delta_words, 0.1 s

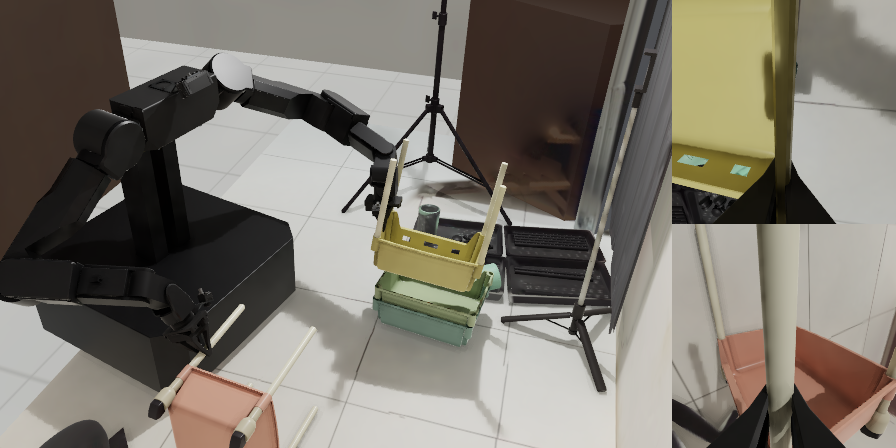R -303 1107 1093, 49 85 -19, 78 -53 -35, 14. L 138 1097 1585, 2 98 -20, -97 7 25, 2. Base. Camera 1403, 0 56 83, 100 0 0

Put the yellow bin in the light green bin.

R left 2 down 2 near 5 tipleft 1 close 14 L right 3 down 14 away 7 tipaway 1 cw 2 tipright 2 close 2 B500500500
